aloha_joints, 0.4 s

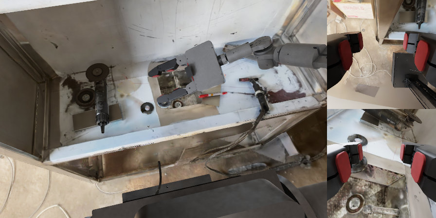R joints -14 64 146 50 7 52 -141, 550 -29 48, 7 87 -50, 93 12 34, 105. L joints -73 34 4 -82 58 -132 139, 263 491 342, 33 -5 -94, -1 -100 5, 106. Camera 70 44 840, 42 -9 -90, -21 -98 0
[-1.276, 0.590, 0.073, -1.427, 1.010, -2.300, 2.420, 1.00, -0.243, 1.113, 2.546, 0.881, 0.126, 0.912, -2.468, 0.99]

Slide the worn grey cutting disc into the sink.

[-1.276, 0.590, 0.073, -1.427, 1.010, -2.300, 2.420, 1.00, -0.209, 1.094, 2.537, 0.881, 0.109, 0.931, -2.450, 0.99]
